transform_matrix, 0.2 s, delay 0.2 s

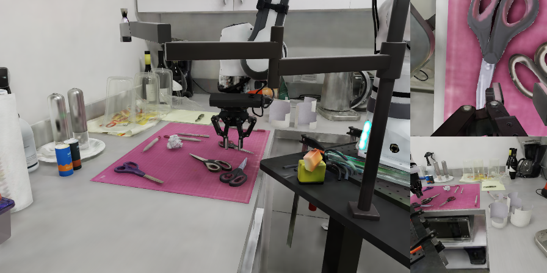R 259 312 78, 0 -1 -100, 58 81 -1, 34. Camera -506 759 413, 86 -40 -33, -42 -91 0
matrix: -0.813 0.582 -0.002 0.259 0.582 0.813 -0.008 0.312 -0.003 -0.008 -1.000 0.078; gripper: 0.034

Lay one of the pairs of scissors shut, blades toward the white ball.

matrix: -0.688 0.725 -0.002 0.237 0.725 0.688 -0.001 0.293 0.000 -0.002 -1.000 0.088
